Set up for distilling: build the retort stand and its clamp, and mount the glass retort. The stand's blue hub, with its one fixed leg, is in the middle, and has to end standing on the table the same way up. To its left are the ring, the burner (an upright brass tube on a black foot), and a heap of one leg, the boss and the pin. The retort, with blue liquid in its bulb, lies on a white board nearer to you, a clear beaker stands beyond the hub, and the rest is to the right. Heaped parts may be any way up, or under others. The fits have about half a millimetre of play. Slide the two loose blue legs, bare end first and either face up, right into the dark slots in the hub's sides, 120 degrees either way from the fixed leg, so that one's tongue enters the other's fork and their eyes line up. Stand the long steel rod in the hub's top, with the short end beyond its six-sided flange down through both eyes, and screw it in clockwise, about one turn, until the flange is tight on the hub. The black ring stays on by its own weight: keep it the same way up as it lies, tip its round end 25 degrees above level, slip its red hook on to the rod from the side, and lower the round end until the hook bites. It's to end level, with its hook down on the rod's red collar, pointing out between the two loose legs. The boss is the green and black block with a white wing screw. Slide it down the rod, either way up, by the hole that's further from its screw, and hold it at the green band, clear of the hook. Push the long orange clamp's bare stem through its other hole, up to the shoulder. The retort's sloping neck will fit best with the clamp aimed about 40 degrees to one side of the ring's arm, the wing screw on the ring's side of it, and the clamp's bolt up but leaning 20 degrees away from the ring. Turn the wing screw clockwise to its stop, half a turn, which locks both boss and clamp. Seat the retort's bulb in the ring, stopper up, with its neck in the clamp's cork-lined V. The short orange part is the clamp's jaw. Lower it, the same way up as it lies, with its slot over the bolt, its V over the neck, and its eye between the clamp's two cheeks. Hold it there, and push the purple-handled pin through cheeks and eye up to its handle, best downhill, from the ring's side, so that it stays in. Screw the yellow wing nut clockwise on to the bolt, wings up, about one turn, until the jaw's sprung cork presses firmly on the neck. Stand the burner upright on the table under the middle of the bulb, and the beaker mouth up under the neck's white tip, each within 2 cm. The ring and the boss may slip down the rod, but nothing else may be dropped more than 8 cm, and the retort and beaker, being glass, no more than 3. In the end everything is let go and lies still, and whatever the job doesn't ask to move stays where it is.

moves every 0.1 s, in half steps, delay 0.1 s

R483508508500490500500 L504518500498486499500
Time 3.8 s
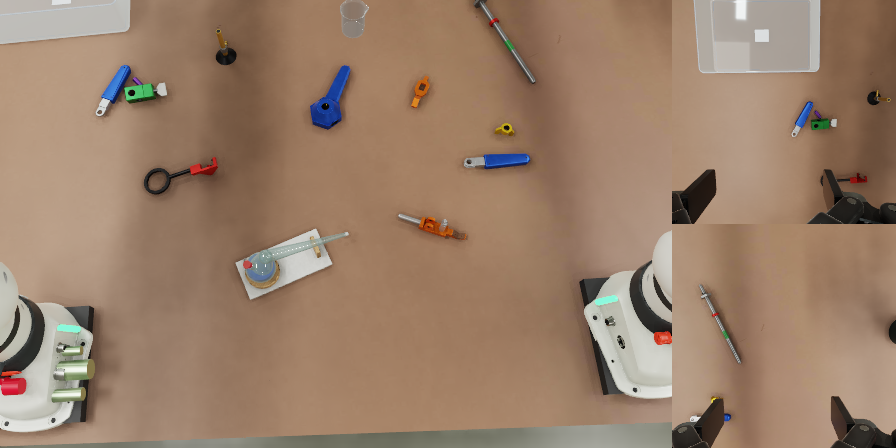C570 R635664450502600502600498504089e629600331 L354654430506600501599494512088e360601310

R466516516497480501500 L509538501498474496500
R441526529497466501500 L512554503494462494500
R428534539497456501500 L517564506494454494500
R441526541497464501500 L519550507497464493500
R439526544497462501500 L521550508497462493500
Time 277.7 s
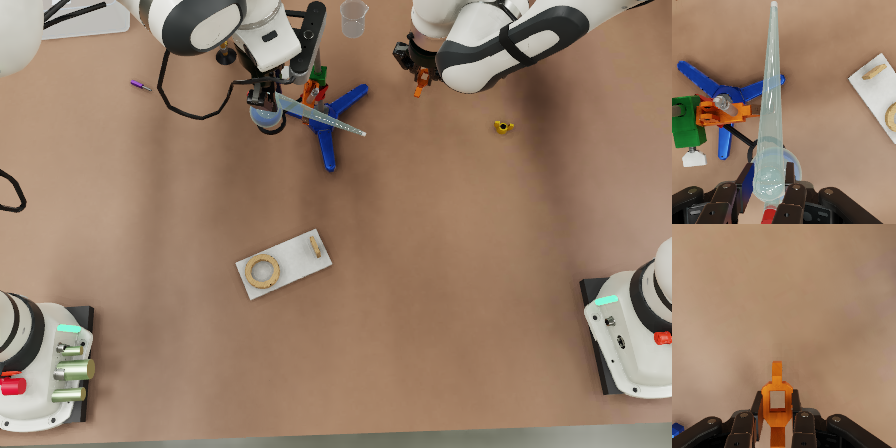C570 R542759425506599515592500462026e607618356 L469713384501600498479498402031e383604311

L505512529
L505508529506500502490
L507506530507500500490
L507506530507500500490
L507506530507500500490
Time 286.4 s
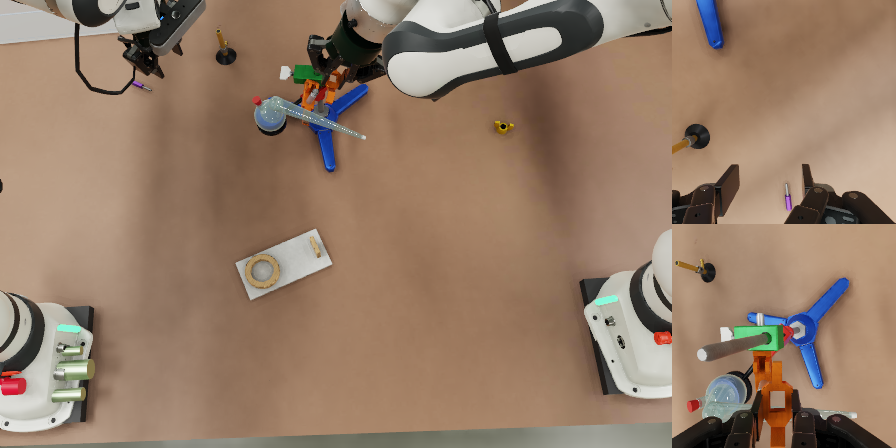C570 R494714394467594508593534488026e609604335 L415731416498600501448500415056e375605321

R465510495495494508490 L448540541498514496500
R464520496495494508490 L439544547498516496500
R469520500496496507490 L455536540498512496500
R476516504496496507490 L453536544499512494500
R481510507497496505490 L452538550499514494500
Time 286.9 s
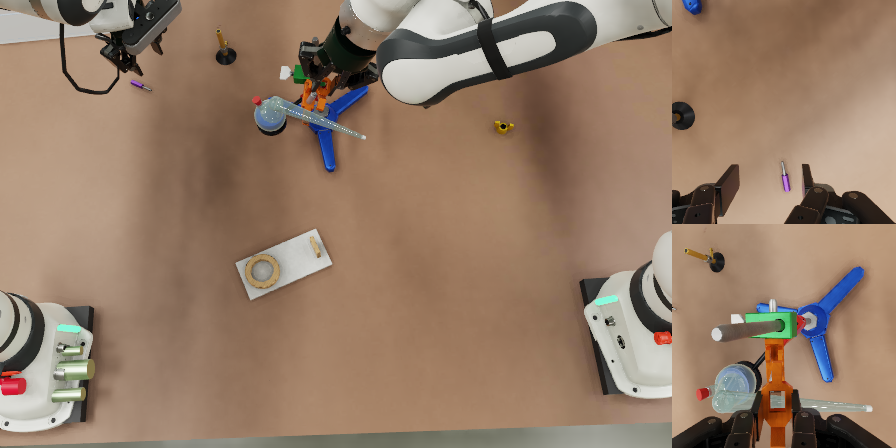C570 R490716391464593507593536490026e608605336 L403736421498600501443499418056e373607325

R485504509 L441542555499516494500
R485502509 L456536548499512494500
R485500509 L453540548499512494500
R486502508 L452546550499512494500
R490502505 L447548554499514494500
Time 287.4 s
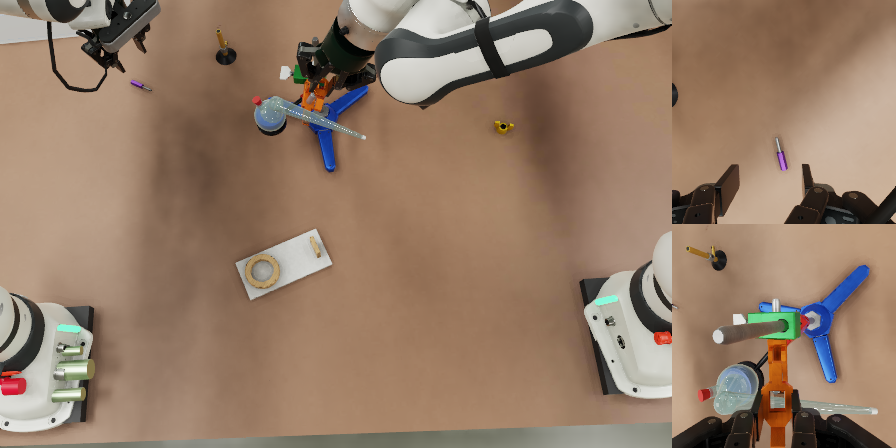C570 R489716392463593506592537490026e608606338 L393742426499600500438499422056e372610331

R493502503 L458542547499510494500
L468548543500512496500
L481548538500514496500
L486548534500514496500
R504498498 L488546530498512496500
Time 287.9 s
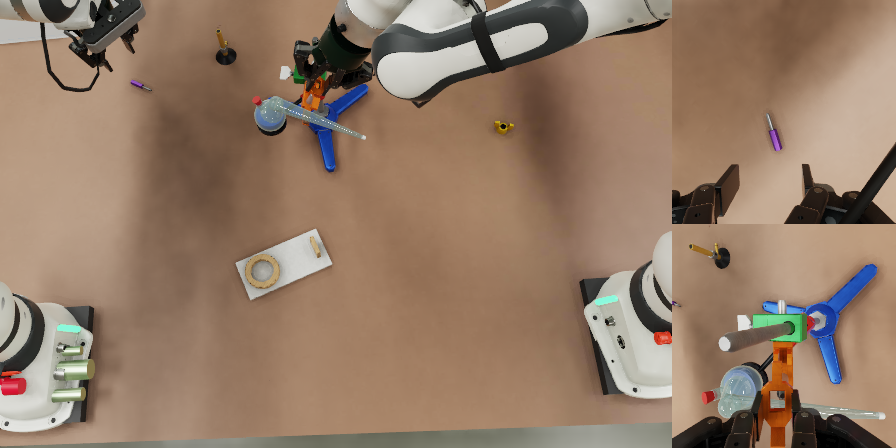C570 R488717392462592505592538491026e608607340 L384748431499600500433499426056e370613336

R504498498 L492538528499510494500
R504498498 L496532526500508496500
R504498498 L500530522500506496500
R504498498 L504530519500506496500
R504498500 L505530518500506496500
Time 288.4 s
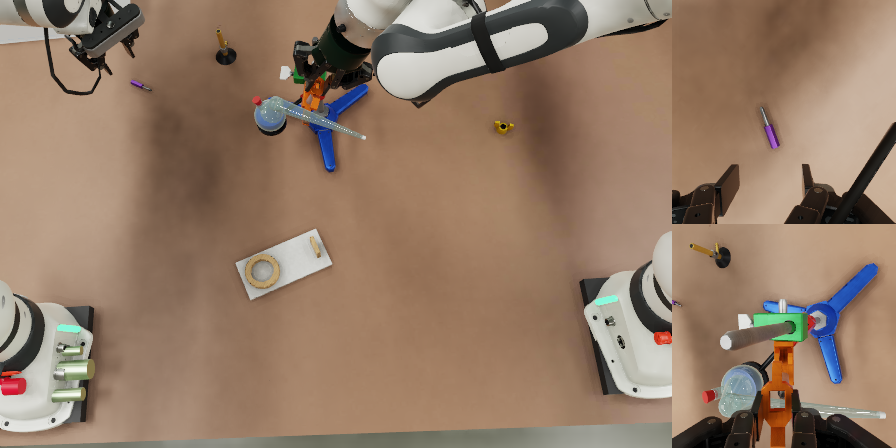C570 R488717392462592505592538491026e608607340 L382753433499600500430499428056e370616340

R504498500 L505530518500506496500
R504498500 L505528518500506496500e487520527
R504498500 L505522518499506494500e487518525
R504498500 L505518518500504496500
R506500499 L503514518
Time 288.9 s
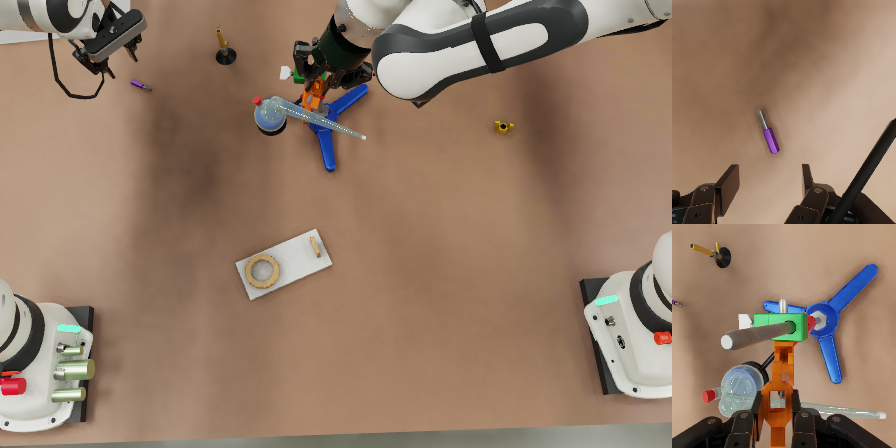C570 R488717392462592505592538491026e608607340 L383757433499600500429499429056e370617342

R504500498 L504510517
R504500498 L504510517
R504502498 L504510517
R504502498 L500510514
R504502498 L501508510
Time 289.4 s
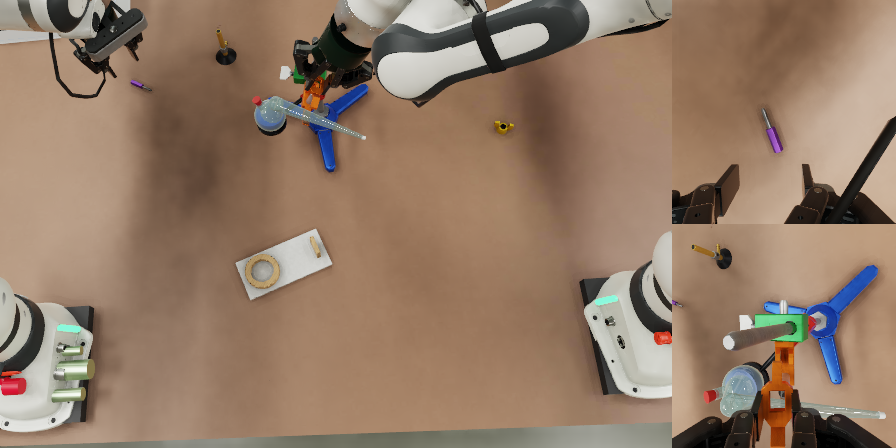C570 R488716392462592505592538491026e608607339 L383757433500600500429500430056e369618342

R503502499 L498506506
hold
hold
hold
L501496498
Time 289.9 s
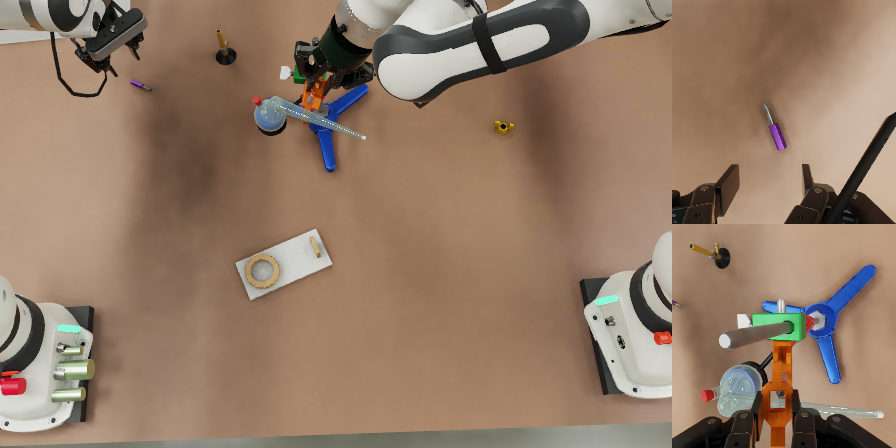C570 R488716392462593505592538491026e608607339 L383759435501600500428501430056e369619344

L499498497
L499498497
L499498497
L499498497
L499498497
L499498497
L504504490500486500474
L508510484500474500474
L514516478500460500478
L517522473500454500488
L518524471500450500500
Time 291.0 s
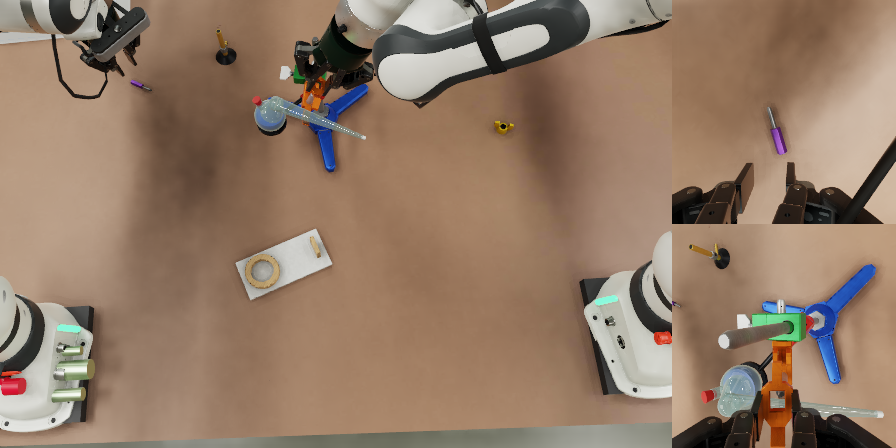C570 R488716392462593505592538491026e608607339 L383760434501600500436500423031e369619344

L518524471500448500500
L514528478500462500500
L508530484500474500500
L504526490500484500500
L500526496500490500500
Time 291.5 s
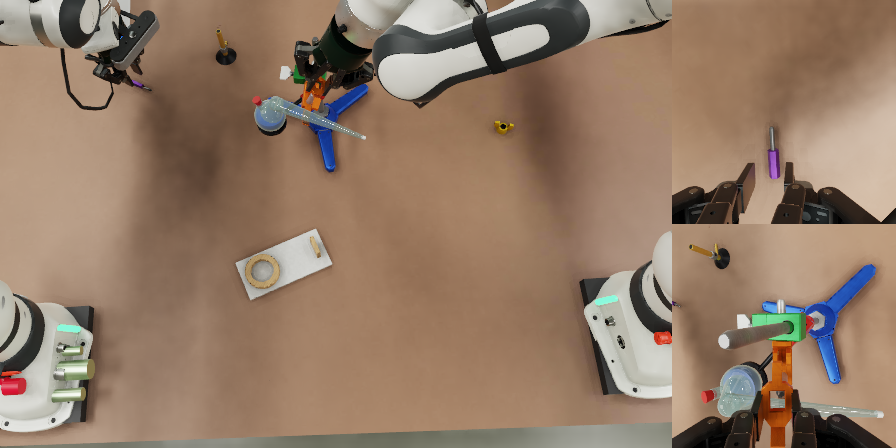C570 R488716392462593505592538491026e608607339 L386763430500600500453500412030e371620344

L500526496500492500500
L502526497501492498500
L504522498501492498500
L504518498501492498500
L504516498500494500500
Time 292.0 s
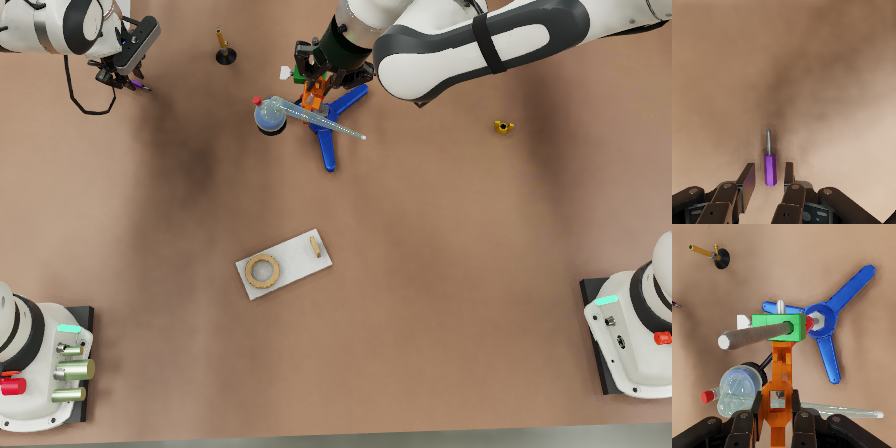C570 R488717392462593505592538491026e608607339 L386767430500600500454500411030e372621346

L504514498500494500500
L504514498500494500500
L503514499500494500500
L503514499500494500500
L503512499500494500500
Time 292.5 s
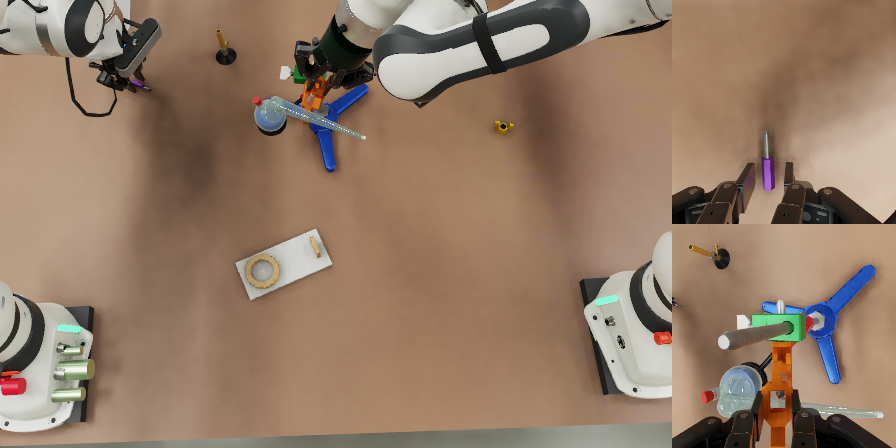C570 R488717392462593505592538491026e608607339 L386768430500600500454500411030e372622346

L504510500500494500500
L504508500501494498500
L503508502501494498500
L502506501
L502506501
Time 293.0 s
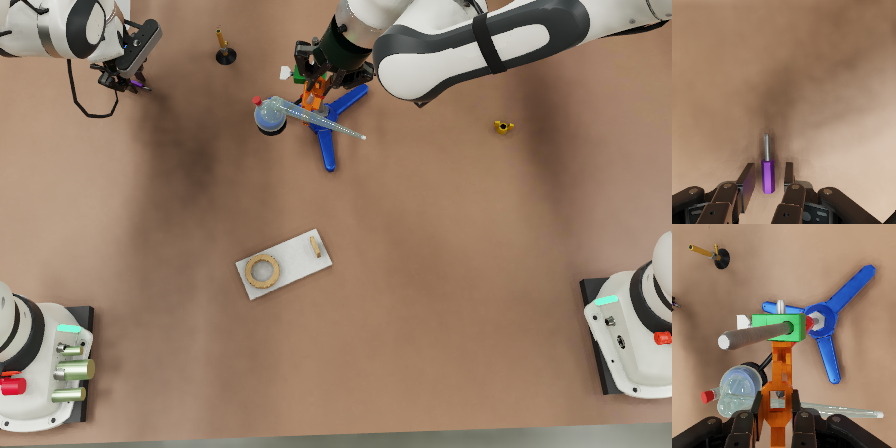C570 R488717392462593505592538491026e608607339 L386769430501600500455500410030e372622347

L502502501
L500502500500498500470
L500502500500500500470
L499502497499500502474
L498502496497500501484
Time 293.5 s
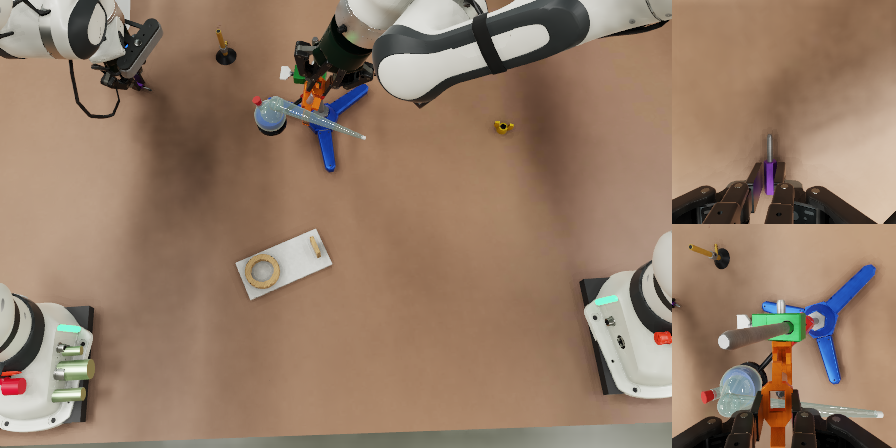C570 R488717392462593505592538491026e608607339 L386769430501600501457501410013e373622347

L498502496497500501490
L498502496497500501490
L498502496497500501490
L498502496
L498502496
L498502496
L498502496
L498502496
L499502497
hold
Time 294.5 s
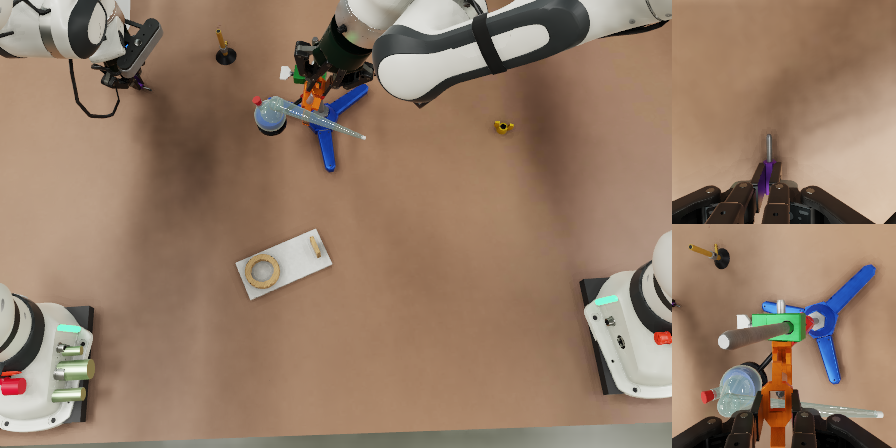C570 R488717392462593505592538491026e608607339 L386769430501600500457501410010e373622347

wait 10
L498486496
L497470493
L484462466
L474456448
L472452444
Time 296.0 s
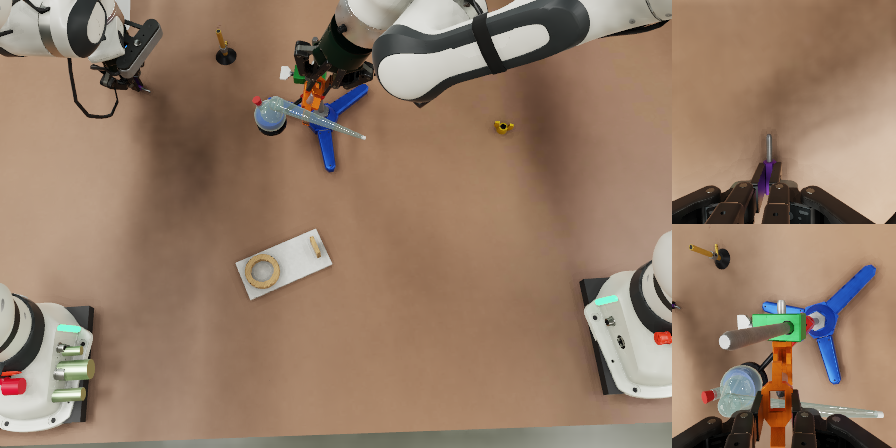C570 R488716392462593505592538491026e608607339 L386769429500600499457499410010e373622347

L471452441
L474454448507502497490
L477458457508502498490
L481462467511504498490
L484464476511504498490
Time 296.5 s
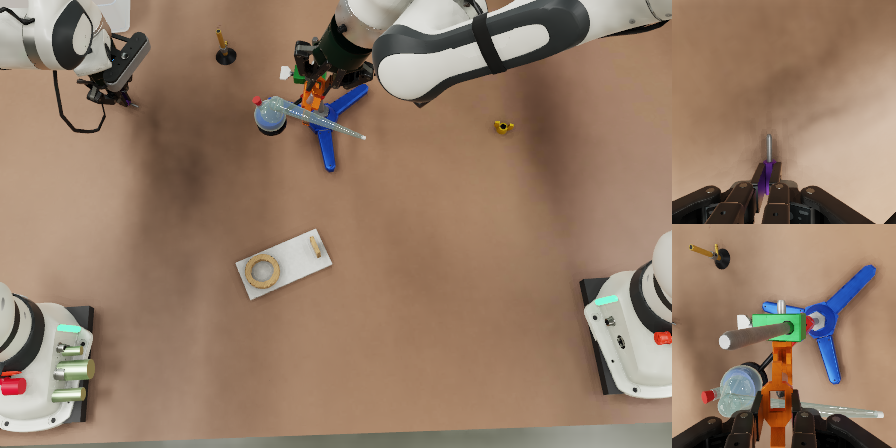C570 R488716392462593505592538491026e608607339 L381767418499600495459495409010e371617342

L488470485511504498490
L490476494513504499490
L493482500514504497490
L493486500514506497490
L493486503511506498490
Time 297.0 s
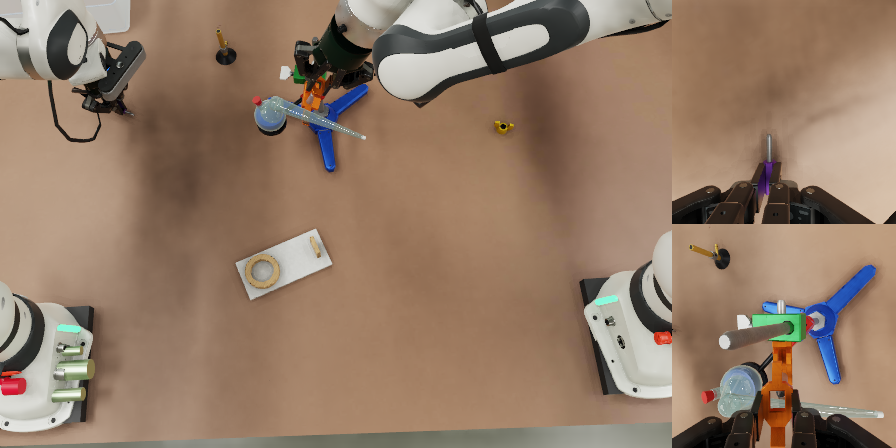C570 R488716392462593505592538491026e608607339 L379768414499600495459495409010e370616340

L496482507511504498490
L498478511512504496490
L499478513512504496490
L500476514512504496490
L500476514512504496490
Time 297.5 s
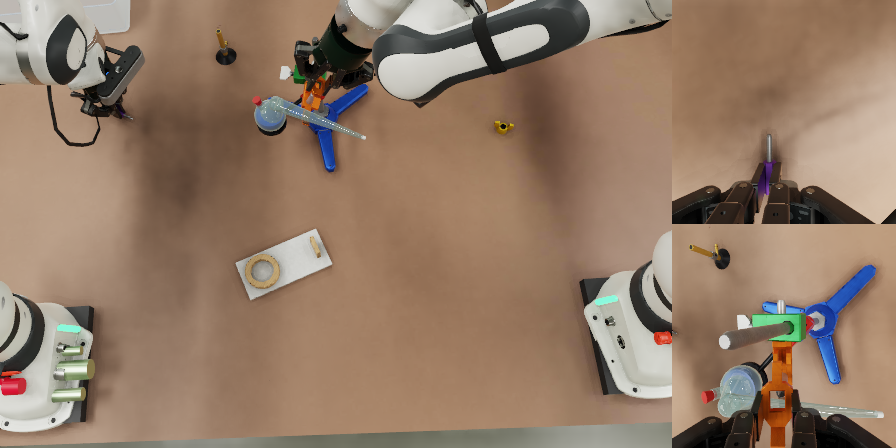C570 R488716392462593505592538491026e608607339 L378769412499600494459495409010e370616340

L502476515512504496490
L502478508509502496490
L503480502507502497490
L506486499
L506492499
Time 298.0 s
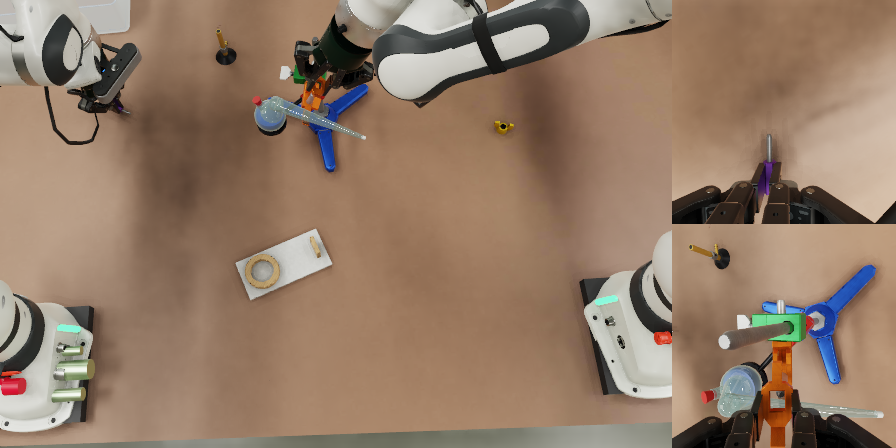C570 R488716392462593505592538491026e608607339 L378767414500600499457499410010e370615338

L503498499
hold
L499506502
L501506503
L501504503
L501504503
L501504503
L501504503
L501504503
L501504503
L501510503
L501516506
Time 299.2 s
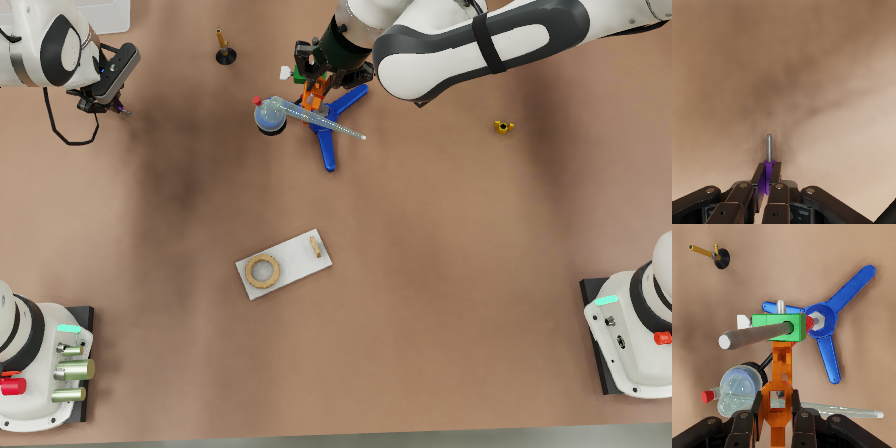C570 R488716392462593505592538491026e608607339 L378766414501600500457500410010e369614337

L501520506
L501516506
L502516508
L502514508
L502510508
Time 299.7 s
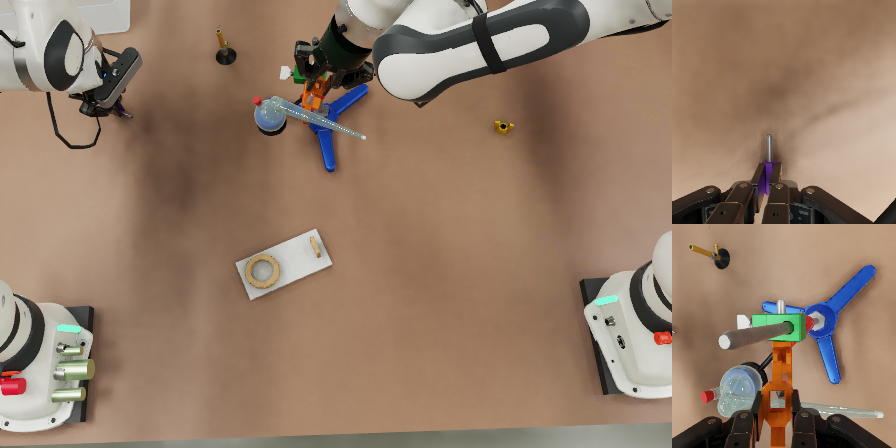C570 R488716392462593505592538491026e608607339 L378768413500600500457500410010e370615339

L502506508
L502504508
L502504508
L500504507
L500504504
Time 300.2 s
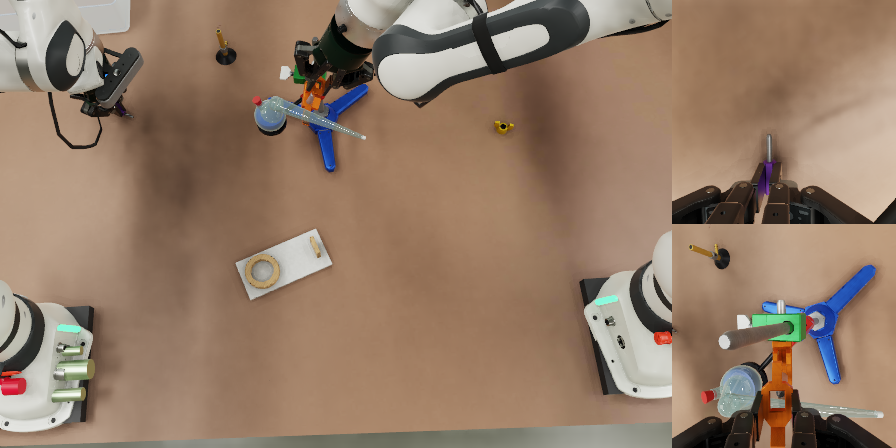C570 R488716392462593505592538491026e608607339 L378769414500600500457500410010e370615339

L501504503
hold
hold
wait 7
L498504499500500500518
L498504499500500500518
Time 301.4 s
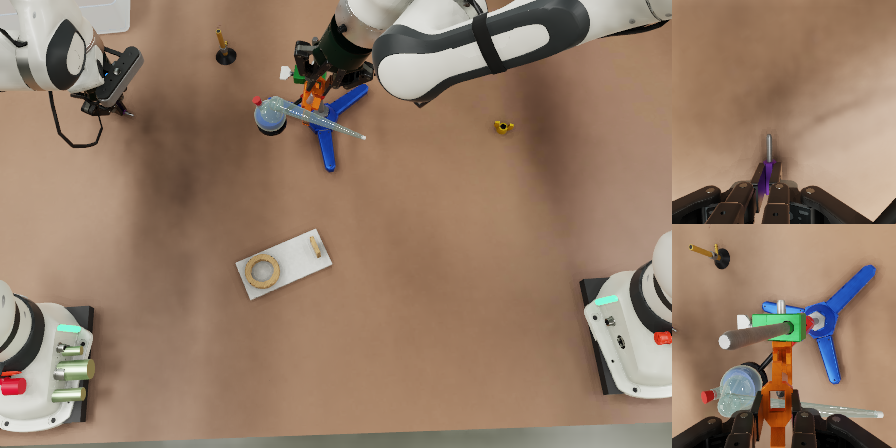C570 R488716392462593505592538491026e608607339 L378769414500600500457500410010e370616340

L498504499500500500517
L500500500500500500508
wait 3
L500480500
L500460500
L492452502490500494528
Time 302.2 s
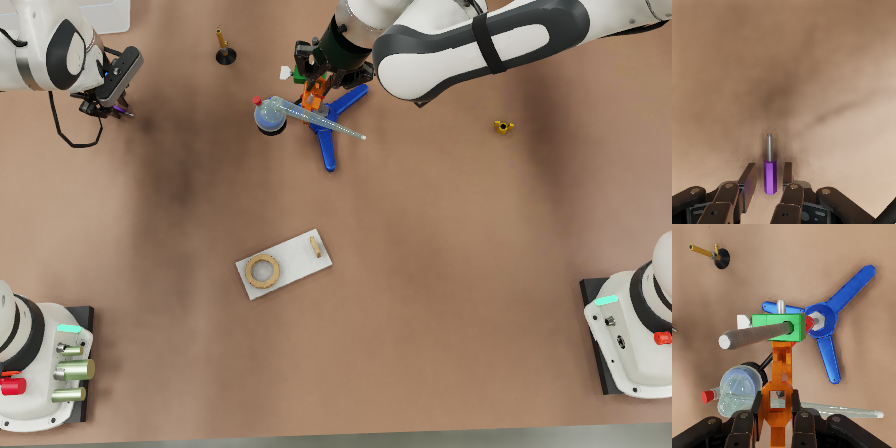C570 R488716392462593505592538491026e608607339 L378769415501600500457501410028e369616340

L486444500477498488528
L478444500467498477525
L476448504464498470515
L476458508464498463506
L477470509466498460500
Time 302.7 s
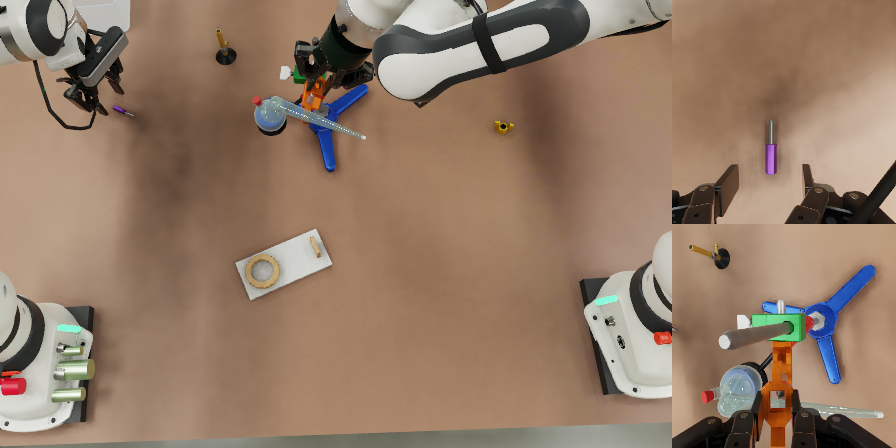C570 R488716392462593505592538491026e608607339 L376764415510599488458493410057e365616340

L481480512471498456500
L484484511475498453500
L492486509484500466500
L492482509488500466500
L496478507489500465500
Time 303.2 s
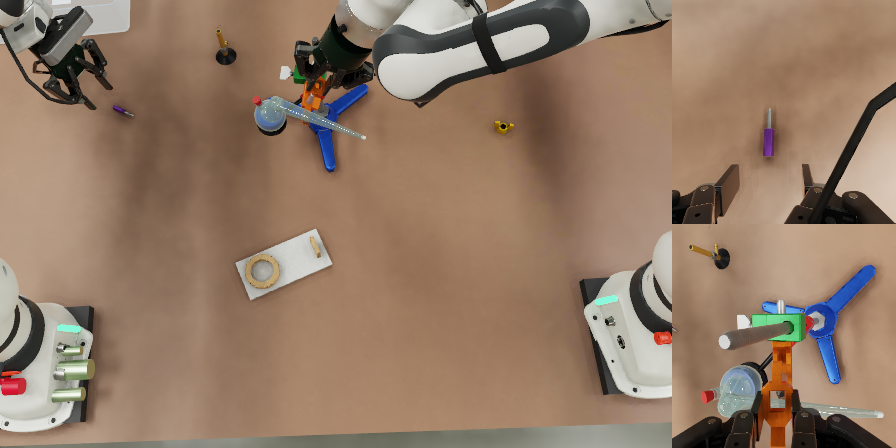C570 R488716392462593505592538491026e608607339 L371763417537589473457490410056e354623348

L498474503493500467500
L490474505495500463500
L488474504496498462500
L489474502495498466500
L492476502497500479500
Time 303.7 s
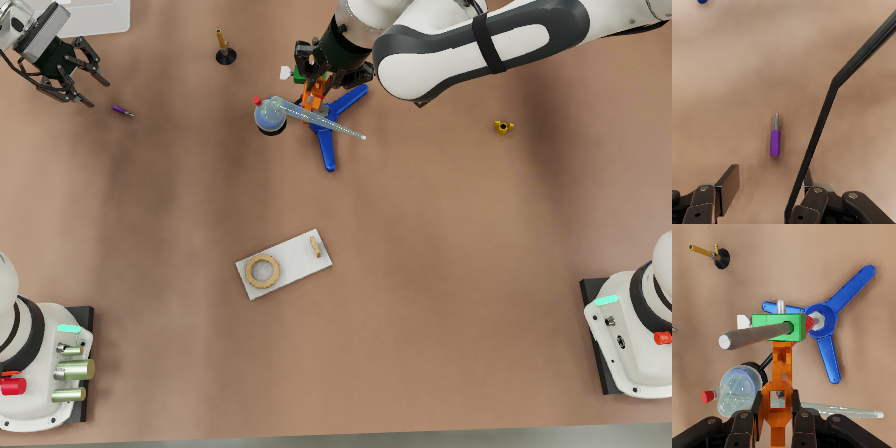C570 R488716392462593505592538491026e608607339 L370763419557577472457499410056e346629352

L498478499498502489500e478506498
L505474496496504495500e490496494
L506472494
L499474490494504501500
L495480490
